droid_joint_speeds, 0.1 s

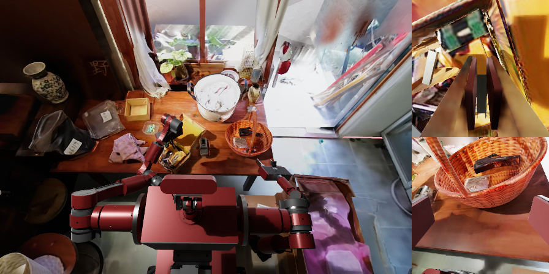R joints 92 -101 -39 -131 49 96 -30, 379 -386 167, 82 30 -48, 13 -92 -36, 82. L joints -122 -115 117 -81 9 118 -62, 539 172 95, 6 2 -100, 50 -86 1, 8. Camera -160 -45 1350, 51 0 -86, 1 -100 1

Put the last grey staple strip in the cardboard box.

[-0.35, -0.21, -0.05, 0.09, -0.07, -0.79, -0.70, 0.04, 0.05, 0.03, -0.01, 0.15, -0.01, -0.21, -0.01, 1.00]
